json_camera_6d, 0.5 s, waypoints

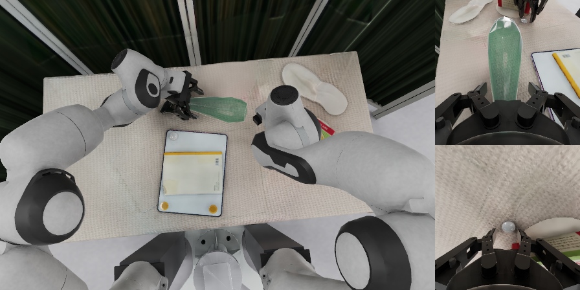R 215 1 976, 14 39 91, 81 -57 11, 46. L -69 -144 979, 61 27 75, -21 96 -19, 85. Camera 985, 0 -17 -98
{"right": {"position": [0.215, 0.001, 0.976], "rotation": [-0.561, -0.725, 0.399, 0.815, -0.569, 0.113], "gripper": 0.046}, "left": {"position": [-0.069, -0.144, 0.979], "rotation": [0.767, 0.041, -0.640, -0.206, 0.961, -0.186], "gripper": 0.085}}

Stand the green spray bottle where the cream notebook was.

{"right": {"position": [0.214, -0.004, 0.981], "rotation": [-0.559, -0.736, 0.382, 0.817, -0.566, 0.105], "gripper": 0.046}, "left": {"position": [-0.067, -0.147, 0.996], "rotation": [0.769, 0.049, -0.637, -0.202, 0.965, -0.169], "gripper": 0.032}}
